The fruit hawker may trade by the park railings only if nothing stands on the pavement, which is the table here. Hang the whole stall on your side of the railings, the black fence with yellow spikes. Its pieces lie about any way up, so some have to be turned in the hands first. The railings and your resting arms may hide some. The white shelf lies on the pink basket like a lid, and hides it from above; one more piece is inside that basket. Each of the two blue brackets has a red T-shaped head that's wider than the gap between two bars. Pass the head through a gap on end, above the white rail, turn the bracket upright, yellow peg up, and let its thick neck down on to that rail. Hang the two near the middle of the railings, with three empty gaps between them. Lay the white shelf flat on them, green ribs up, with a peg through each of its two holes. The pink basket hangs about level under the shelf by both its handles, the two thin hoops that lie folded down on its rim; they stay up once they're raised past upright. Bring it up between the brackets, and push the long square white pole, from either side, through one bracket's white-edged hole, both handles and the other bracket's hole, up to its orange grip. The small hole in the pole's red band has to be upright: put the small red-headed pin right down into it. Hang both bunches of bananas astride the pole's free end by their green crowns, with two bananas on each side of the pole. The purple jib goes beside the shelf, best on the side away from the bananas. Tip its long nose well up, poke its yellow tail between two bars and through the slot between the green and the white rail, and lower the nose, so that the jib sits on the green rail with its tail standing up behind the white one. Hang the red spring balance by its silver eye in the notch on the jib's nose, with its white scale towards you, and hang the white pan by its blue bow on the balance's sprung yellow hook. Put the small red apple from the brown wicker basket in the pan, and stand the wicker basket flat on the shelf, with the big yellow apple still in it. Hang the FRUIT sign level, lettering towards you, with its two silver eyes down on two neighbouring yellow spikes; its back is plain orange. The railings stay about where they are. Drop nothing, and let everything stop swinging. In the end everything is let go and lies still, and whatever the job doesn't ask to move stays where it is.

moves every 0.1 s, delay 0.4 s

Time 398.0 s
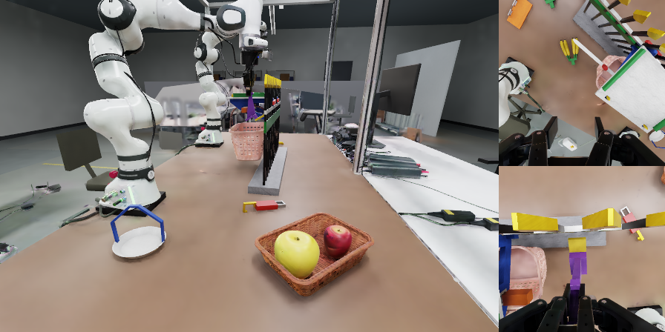C519 R499510519497600502480501402012e383449493 L495457658482596480551492414054e419442726

R502501500
hold
hold
hold
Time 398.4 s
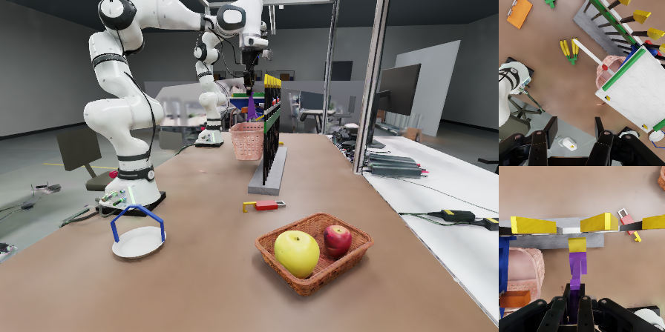C519 R499510518498600500480500402012e384449493 L495457658482596480551492414054e419442726

hold
R502501499
R505501499
R507500499
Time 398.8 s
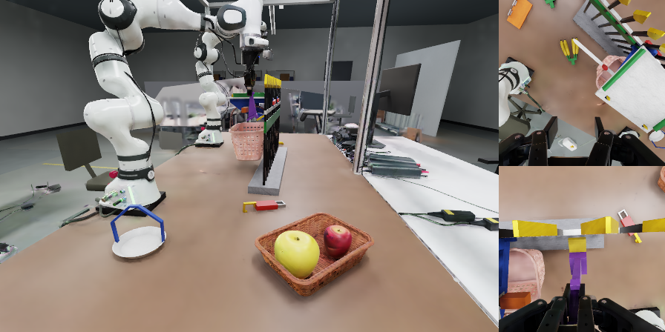C519 R500510518499600500480500402012e384449493 L495457658482596480551492414054e419442726

R509500499
R510498498
R511497498
R511496498
R511495498
R510495499
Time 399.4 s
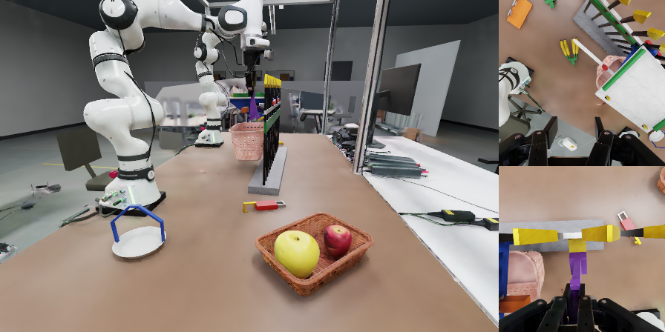C519 R502511518499600500480499402012e386449492 L495457658482596480551492414054e419442726

R510494499
R507495499
R507495499
R507495499
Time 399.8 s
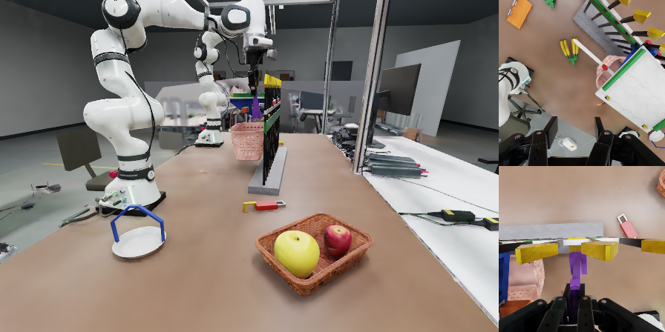C519 R505510517499600500480500402012e389448490 L495457658482596480551492414054e419442726

R506496499
R503497500
R501498500
hold
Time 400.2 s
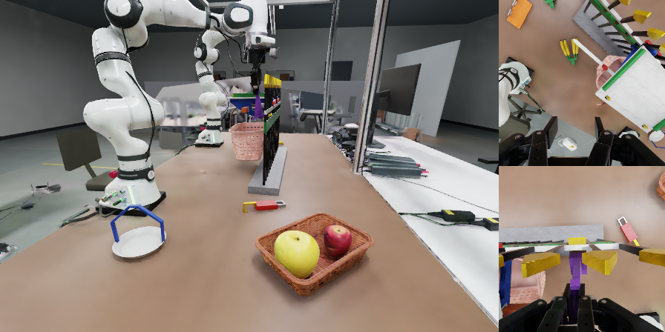C519 R507509517499600500480500402012e391447489 L495457658482596480551492414054e419442726

hold
hold
R499499499
R498499499
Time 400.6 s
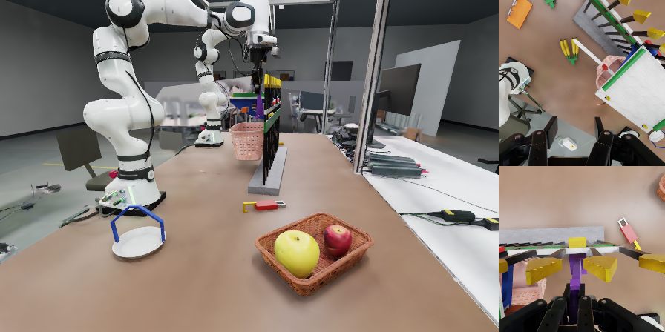C519 R508508517499600500480500402012e393447488 L495457658482596480551492414054e419442726

R498499499
R497499499
R497500499
R497500499
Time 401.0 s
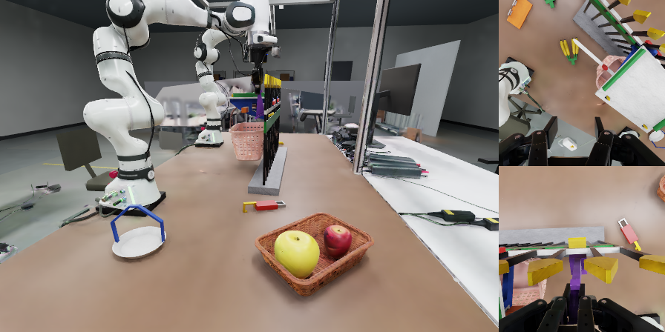C519 R509508517499600500480500402012e393447488 L495457658482596480551492414054e419442726

R498500499
hold
hold
hold
hold
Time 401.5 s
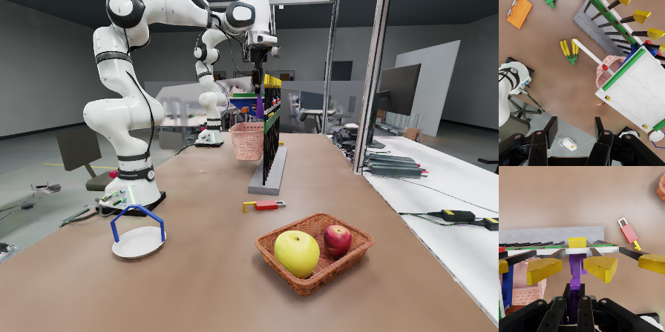C519 R508508517499600500480500402012e393447488 L495457658482596480551492414054e419442726

R497501500499500494490
R494501501498500489490
R492504501497500484490
R491508501496499481490
R491511499496499479490
R491512496496499478490
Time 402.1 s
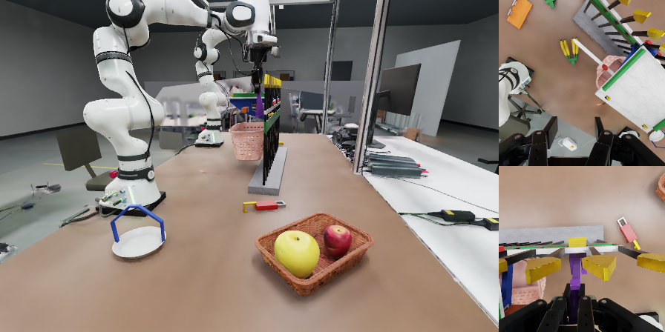C519 R507507517500600500480500402012e390448489 L495457658482596480551492414054e419442726

R491513496496499476490
R491513495496499475490
R491513495496499475490
R491513495497499474490
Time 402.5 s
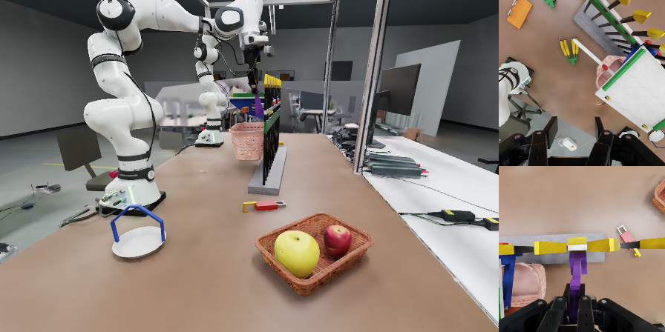C519 R505509519512599497480499402012e380451495 L495457658482596480551492414054e419442726

R492513494497499474490
R494513493497499474490
R495515493497499474490
R497516492498499474490
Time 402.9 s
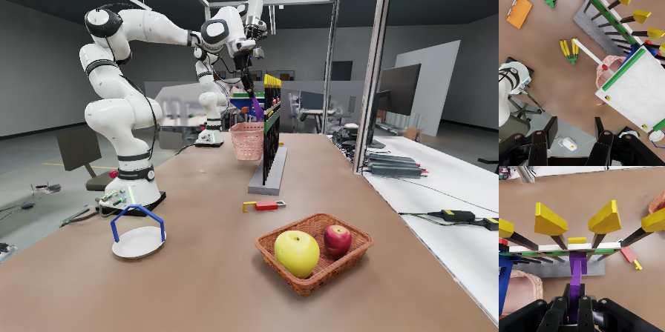C519 R502513520532594491480498402012e362460501 L495457658482596480551492414054e419442726

R495520494498499476490e454540500
R493525495498499477490
R491530496499500479490
R489535497499500481490
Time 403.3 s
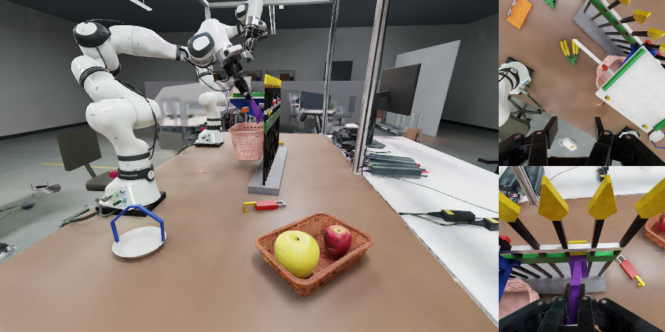C519 R500515520550586488480498402013e349469504 L495457658482596480551492414054e419442726

R487540497500501484490
R486544497500501487490
R485545497501501494490
R484549498502500498490
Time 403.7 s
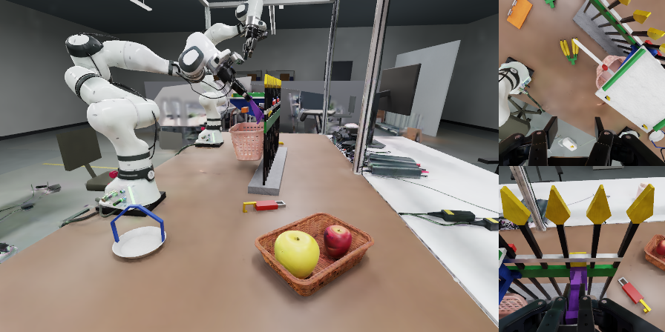C519 R500515520570570486481498402013e338479505 L495457658482596480551492414054e419442726

R483552498503500500490
R482554498503500502490
R481557498502500502490
R481560498502500503490
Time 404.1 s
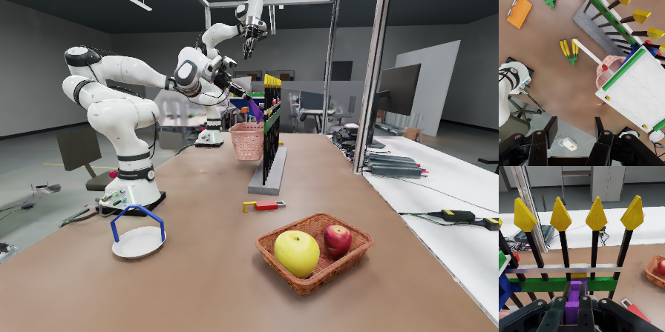C519 R501514519583553483481499402013e332490507 L495457658482596480551492414054e419442726

R480562499502500504490
R480562499503500507490
R480563499503500510490
R480563499504500512490
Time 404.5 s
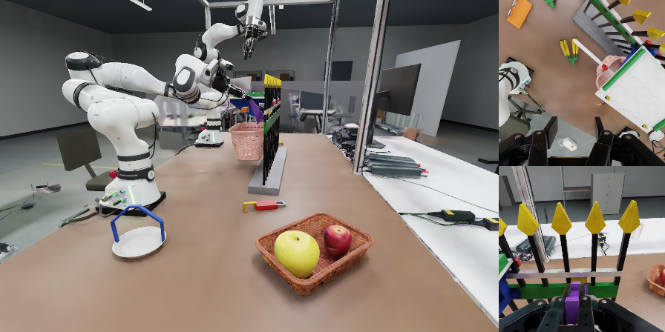C519 R501514519587545483481499402013e331495508 L495457658482596480551492414054e419442726

R480563499504500513490
R480563499504500514490
R480563499504500514490
R480563499504500514490
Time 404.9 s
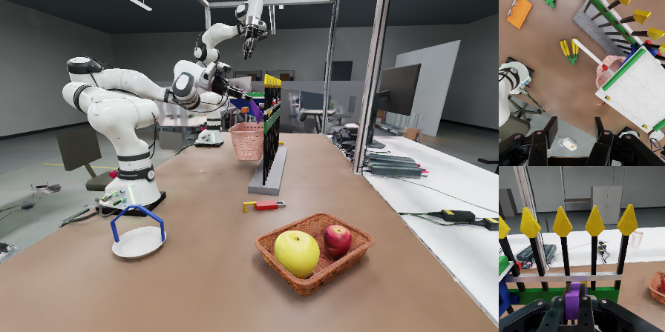C519 R501514519591539482481500402013e329499509 L495457658482596480551492414054e419442726

R480563499504500514490
R480563499504500514490
R480563499504500514490
R480563499504500514490
R480562499504500514490
R480562499504500514490
R500500500500500500490
hold
R501496500
R500496500
R500496500
R500496500
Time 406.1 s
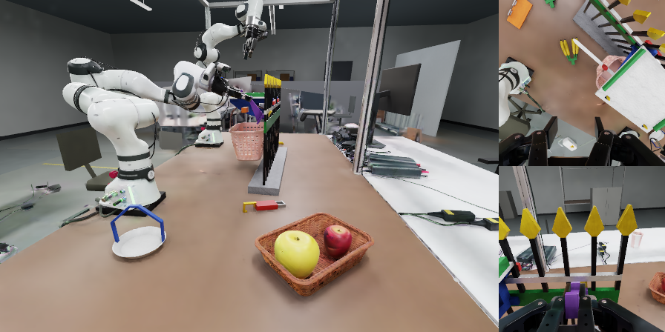C519 R501514519591538482481500402013e329499509 L495457658482596480551492414054e419442726

R500496500
R502496499
R503495498
R504495497
R506495496
R507494495
R509494493
R508494493
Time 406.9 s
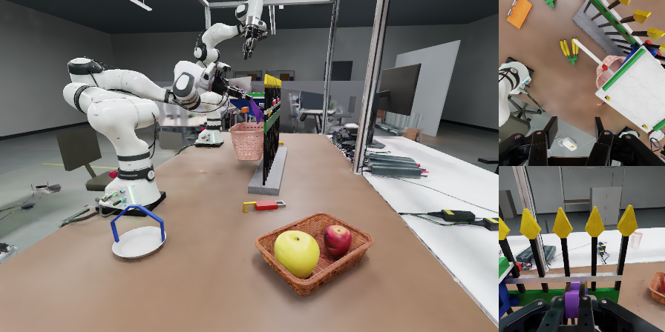C519 R501514520591538482480500402013e330499510 L495457658482596480551492414054e419442726

R508495493
R507496493
R506496493
R506496493
R506497493
R506497494
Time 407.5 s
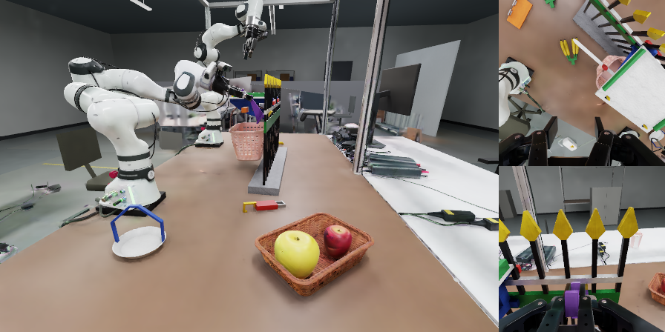C519 R502513520591538482480500402013e330499510 L495457658482596480551492414054e419442726

R505498494
R503499495
R501501496
R500502497
R499503497
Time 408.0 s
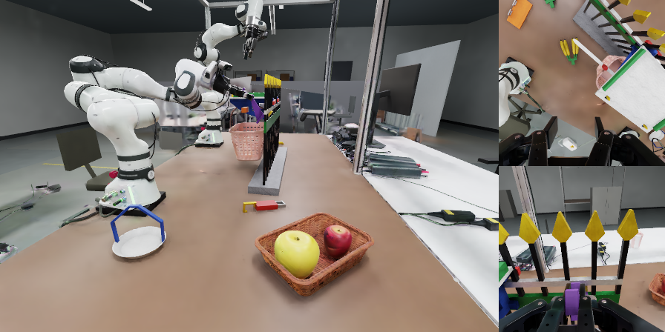C519 R503512519591538482481500402013e331497511 L495457658482596480551492414054e419442726

R499503497
R499503497
R499503497
R499503497
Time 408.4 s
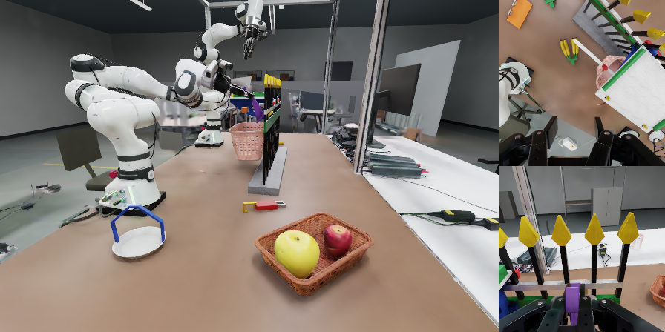C519 R504512519591538483481500402013e332496511 L495457658482596480551492414054e419442726

R499503497
R499503497
R498503497
R499501497
R500499497
R500497497
R501495497
R501493497
R501491498
R500491501
R498491505
R497491506
R497491506
R497491506
